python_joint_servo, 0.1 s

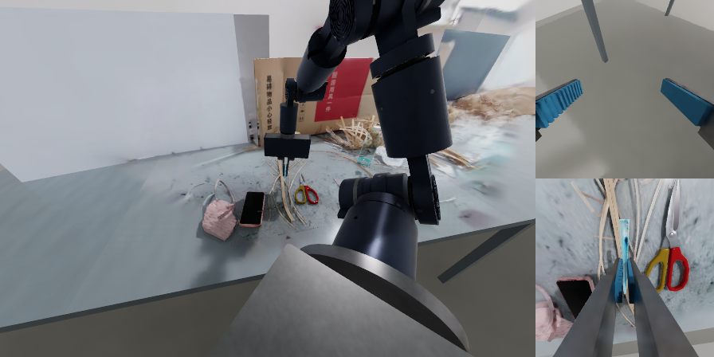R joints 59 83 47 94 19 59 10, 395 -554 79, 1 0 -100, -88 -48 -1, 5. L joints -79 -90 105 -101 20 44 -22, 583 422 -271, 75 1 -67, 1 -100 0, 92. Torso joints 330. Base. Head -55 38. Camera 113 -63 486, 48 -63 -61, -81 -59 -2
right.servo_j([1.029, 1.446, 0.816, 1.648, 0.332, 1.028, 0.174])
right.gripper.move(0.005)
left.servo_j([-1.373, -1.571, 1.837, -1.759, 0.342, 0.765, -0.391])
left.gripper.move(0.092)
torso.move(0.330)
base.move(0.000, 0.000, 0.000)
head.move(-0.958, 0.662)

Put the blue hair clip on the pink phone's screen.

right.servo_j([0.993, 1.542, 0.907, 1.641, 0.383, 1.042, 0.253])
right.gripper.move(0.002)
